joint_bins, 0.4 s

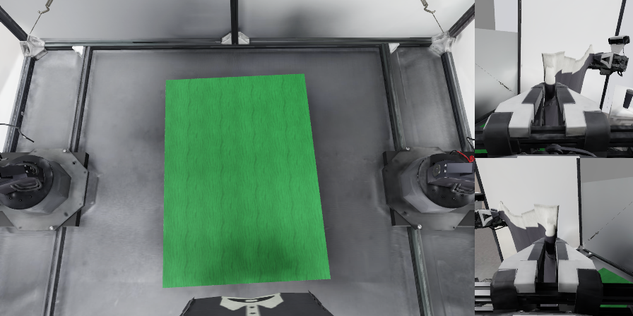R joints 80 8 -21 -107 107 79, -276 -211 565, 50 85 19, 87 -48 -12, 11. L joints -72 13 -30 104 97 -76, -292 156 563, 48 -85 20, -88 -47 9, 11. Camera -156 -7 799, 29 0 -96, 0 -100 0

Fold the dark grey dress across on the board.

128 128 128 128 128 128 0 128 128 128 128 128 128 0
